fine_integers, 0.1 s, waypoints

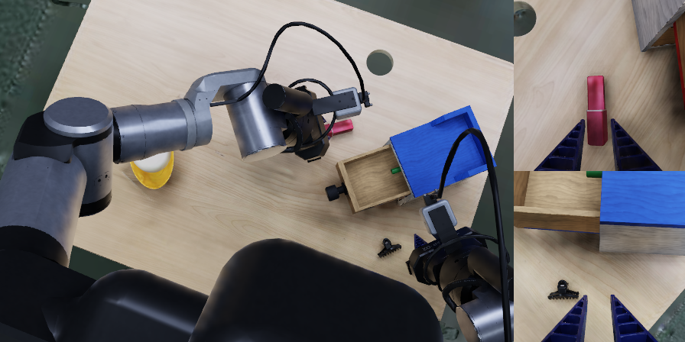R 290 -210 80, 37 35 -86, 71 -71 1, 25. L 411 5 39, 29 -42 -86, -83 -56 0, 29. Camera 118 24 1226, 15 6 -99, 35 -94 0
28979,-20980,8034,-26432,-10956,-7241,2503,41140,461,3948,24845,-13140,6833,2876

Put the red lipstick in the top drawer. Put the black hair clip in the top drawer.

27572,-20198,6673,-26559,-10929,-6888,2606,41203,506,3978,24874,-13130,6836,2984
